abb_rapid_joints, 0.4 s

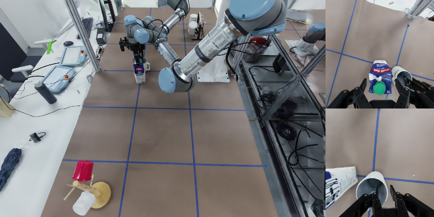R joints 40 -34 65 -84 116 54, 593 -60 81, 0 0 -100, 9 -100 0, 38. L joints -47 -145 -79 -82 -121 -69, 602 101 191, 0 0 -100, 26 -96 0, 87. Camera 382 1106 1008, 2 -58 -82, -100 -2 -1
T_ROB_R: MoveAbsJ [40.4,-33.8,64.8,-84.2,116.5,53.8], vmax, fine, tool0;
T_ROB_R: g_MoveTo 38.5;
T_ROB_L: MoveAbsJ [-47.0,-145.1,-78.8,-81.6,-121.0,-68.9], vmax, fine, tool0;
T_ROB_L: g_MoveTo 87.0;

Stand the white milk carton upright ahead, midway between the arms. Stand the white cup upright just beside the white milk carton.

T_ROB_R: MoveAbsJ [43.5,-34.9,75.6,-95.2,118.2,51.1], vmax, fine, tool0;
T_ROB_R: g_MoveTo 38.3;
T_ROB_L: MoveAbsJ [-50.7,-146.3,-86.3,-71.1,-123.1,-65.2], vmax, fine, tool0;
T_ROB_L: g_MoveTo 87.6;
